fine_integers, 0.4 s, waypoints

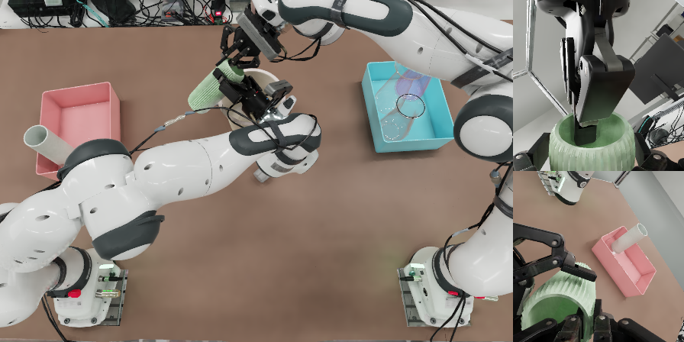R 515 94 351, -23 75 -61, 48 64 60, 9. L 511 93 334, 72 65 24, 61 -42 -67, 86. Camera -62 -14 1057, 35 2 -94, 0 -100 -2
51519,9446,35130,-5089,-24465,-10717,934,51119,9257,33351,-14645,203,-13653,8600

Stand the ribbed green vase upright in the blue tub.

52332,8970,36194,-5436,-24875,-10801,16,50854,9241,33161,-14663,222,-13621,8600
